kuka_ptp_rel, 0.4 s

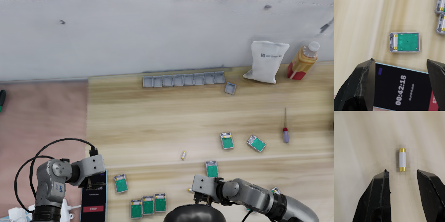R joints -32 -51 36 -44 43 70 16, 186 -47 38, 15 53 -83, 96 -28 -1, 25. L joints -15 91 -11 4 -33 8 -75, 237 245 107, 11 -55 -83, -98 -22 2, 50. Camera 40 53 1021, 40 -1 -92, -5 -100 -1

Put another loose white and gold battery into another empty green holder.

R: PTP_REL {A1 -1.09, A2 4.85, A3 7.19, A4 6.89, A5 -5.94, A6 -4.36, A7 -0.57}
R: GRIP(26.1)
L: GRIP(49.8)
